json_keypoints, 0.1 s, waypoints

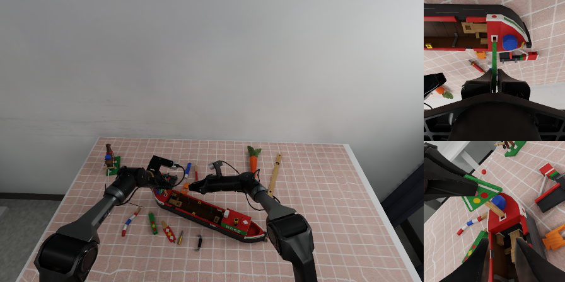R 456 57 127, 10 93 -35, 73 -31 -61, 21. L 461 175 143, 48 -19 -85, 36 93 -1, 6. Camera -43 -37 890, 70 2 -71, 3 -100 0
{"right": {"points": [444.0, -54.9, 169.3, 441.6, 63.2, 139.9, 471.1, 50.6, 114.9]}, "left": {"points": [402.6, 198.5, 245.8, 465.2, 187.4, 143.2, 456.0, 163.5, 143.4]}}

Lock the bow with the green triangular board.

{"right": {"points": [444.1, -54.7, 169.1, 441.7, 63.4, 139.5, 471.7, 50.4, 114.2]}, "left": {"points": [401.6, 200.2, 238.8, 461.4, 186.6, 135.1, 454.2, 168.0, 135.4]}}
